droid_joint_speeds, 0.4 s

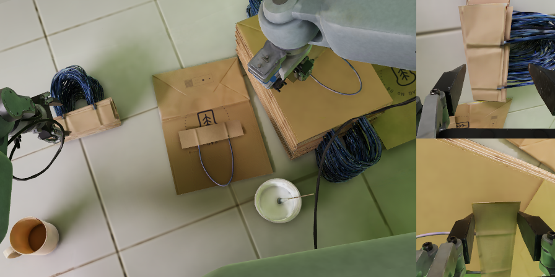R joints 16 57 -78 85 -12 -20 -69, 492 -190 227, 9 -19 -98, 78 62 -4, 44. L joints 46 -55 -12 -72 -145 -8 -65, 501 321 120, 24 -22 -95, 96 17 21, 66. Camera 109 51 1201, 26 -4 -96, -16 -99 0

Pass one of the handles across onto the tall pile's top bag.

[-0.15, 0.01, 0.12, -0.16, 0.19, -0.53, -0.01, 0.67, 0.01, -0.01, -0.01, 0.00, 0.00, 0.00, 0.00, 0.34]
